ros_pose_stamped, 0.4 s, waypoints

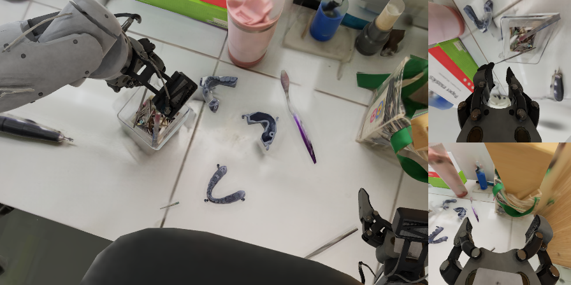R 353 -241 172, 95 14 -29, 15 -99 0, 121. L 435 219 122, 21 -17 -96, -88 39 -26, 24. Camera 187 16 1004, 18 6 -98, 29 -96 0
right_pose: {position: {x: 0.3526, y: -0.2413, z: 0.1716}, orientation: {x: -0.801, y: -0.060, z: -0.595, w: 0.045}}
right_gripper: {position: 0.1206}
left_pose: {position: {x: 0.4348, y: 0.2189, z: 0.1222}, orientation: {x: -0.537, y: 0.832, z: -0.129, w: 0.041}}
left_gripper: {position: 0.0240}

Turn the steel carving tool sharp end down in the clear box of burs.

left_pose: {position: {x: 0.4459, y: 0.2214, z: 0.1173}, orientation: {x: -0.352, y: 0.935, z: -0.047, w: 0.002}}
left_gripper: {position: 0.0246}
